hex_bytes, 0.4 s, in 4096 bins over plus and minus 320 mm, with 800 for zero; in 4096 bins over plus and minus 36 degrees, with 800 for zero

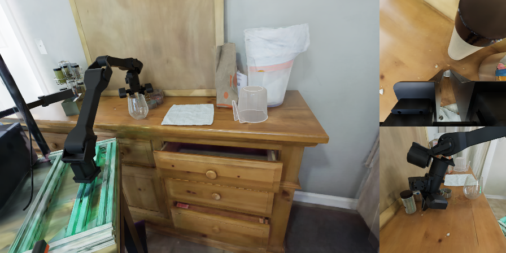R -343 333 1050, -15 90 41, 94 0 34, 10. Camera 351, -5 46 89, 100 10 0

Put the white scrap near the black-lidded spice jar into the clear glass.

8227E85C17A686E84CEA7
